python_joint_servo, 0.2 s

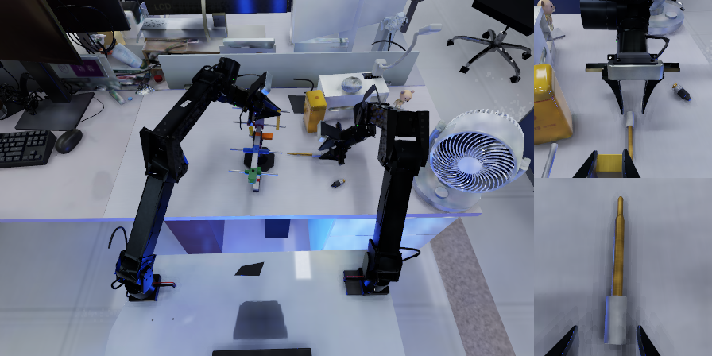R joints -5 125 89 -50 -43 -87, 426 -220 25, 7 67 -74, 99 -11 -1, 35. L joints -23 146 146 -55 60 53, 467 -64 184, -11 -91 -39, -99 11 1, 15. Camera -195 -25 835, 54 0 -84, -3 -100 -1
right.servo_j([-0.090, 2.187, 1.560, -0.868, -0.758, -1.514])
right.gripper.move(0.035)
left.servo_j([-0.399, 2.544, 2.546, -0.955, 1.052, 0.925])
left.gripper.move(0.015)

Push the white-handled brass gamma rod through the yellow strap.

right.servo_j([-0.063, 2.207, 1.538, -0.785, -0.753, -1.463])
right.gripper.move(0.032)
left.gripper.move(0.000)
